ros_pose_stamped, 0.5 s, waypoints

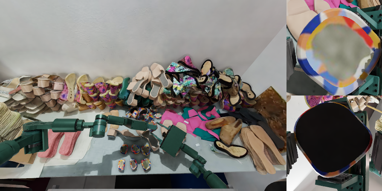R 358 -74 169, 52 83 18, -77 55 -31, 63. L 370 -48 178, 11 -84 -53, -53 -50 69, 67. Base. Camera 60 -1 836, 64 0 -77, 0 -100 0
right_pose: {position: {x: 0.3579, y: -0.0736, z: 0.1689}, orientation: {x: -0.397, y: 0.504, z: 0.258, w: 0.722}}
right_gripper: {position: 0.0635}
left_pose: {position: {x: 0.3695, y: -0.0477, z: 0.1779}, orientation: {x: 0.847, y: -0.216, z: 0.179, w: 0.452}}
left_gripper: {position: 0.0668}
base: {forward: 0.0000, left: 0.0000, turn_left: 0.000}

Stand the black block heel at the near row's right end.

right_pose: {position: {x: 0.3587, y: -0.0736, z: 0.1698}, orientation: {x: -0.396, y: 0.503, z: 0.258, w: 0.724}}
right_gripper: {position: 0.0798}
left_pose: {position: {x: 0.3692, y: -0.0478, z: 0.1782}, orientation: {x: 0.846, y: -0.217, z: 0.179, w: 0.453}}
left_gripper: {position: 0.0617}
